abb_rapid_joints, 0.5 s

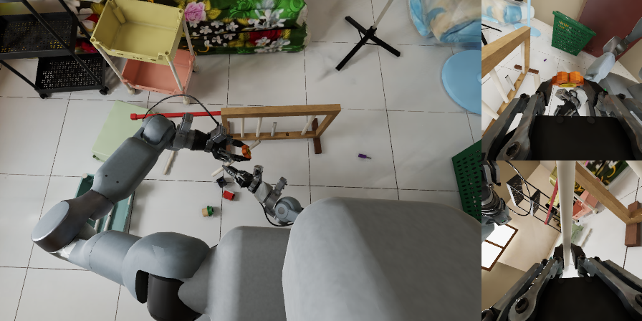R joints -59 71 -33 76 70 15 -22, 333 189 201, 53 85 -6, 46 -35 -82, 15. L joints 47 -28 8 -95 -49 12 66, 345 108 356, -6 -93 -36, -93 -8 37, 54. Camera 75 114 1201, 28 1 -96, 6 -100 0
T_ROB_R: MoveAbsJ [-59.0,70.7,-33.5,76.1,70.0,14.8,-21.9], vmax, fine, tool0;
T_ROB_R: g_MoveTo 15.1;
T_ROB_L: MoveAbsJ [46.9,-28.1,8.3,-94.7,-48.5,12.4,66.3], vmax, fine, tool0;
T_ROB_L: g_MoveTo 53.6;

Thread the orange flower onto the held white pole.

T_ROB_R: g_MoveTo 0.0;
T_ROB_L: MoveAbsJ [41.0,-34.2,8.8,-91.0,-50.6,23.4,62.9], vmax, fine, tool0;
T_ROB_L: g_MoveTo 12.2;
